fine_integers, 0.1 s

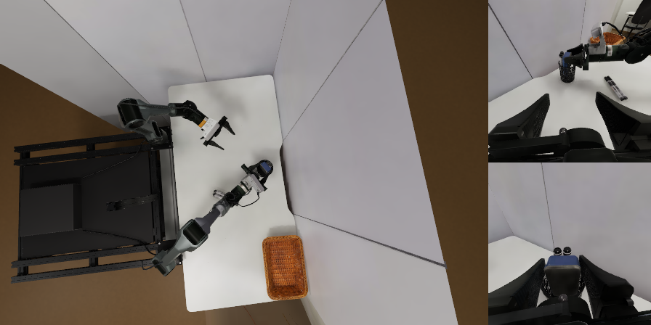R 509 66 137, 80 57 -18, 58 -82 -1, 56. L 346 214 181, 66 -60 -44, -67 -74 0, 84. Camera 392 -58 1320, 2 14 -99, 99 -13 0
50889,6558,13661,-20476,-6425,-17111,5588,34648,21390,18149,22226,-8597,13853,8398

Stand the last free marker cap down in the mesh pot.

50894,6458,12318,-20501,-6398,-17043,1495,34658,21389,18168,22216,-8603,13842,8466
